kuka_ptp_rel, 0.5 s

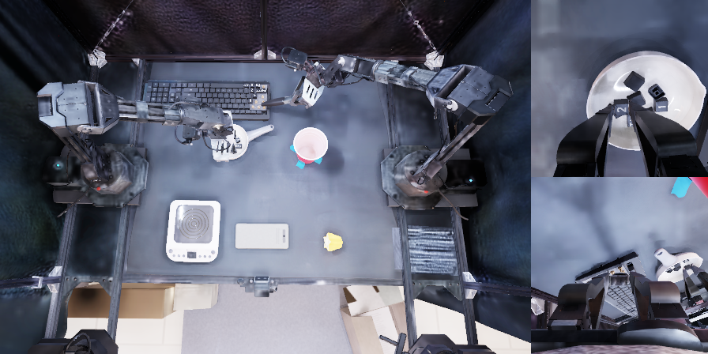R joints -44 8 26 -137 -38 132, 231 -91 94, -3 57 -82, -90 34 27, 23. L joints 15 13 24 0 53 -165, 92 113 35, 1 1 -100, 100 -2 1, 14. Camera -254 -15 1004, 25 1 -97, 1 -100 -1

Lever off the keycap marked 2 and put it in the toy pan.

R: PTP_REL {A1 -0.30, A2 0.22, A3 -0.27, A4 -0.48, A5 0.24, A6 -7.89}
R: GRIP(0.0)
L: PTP_REL {A1 0.09, A2 -0.33, A3 0.47, A4 -0.13, A5 -0.63, A6 0.23}
L: GRIP(29.0)
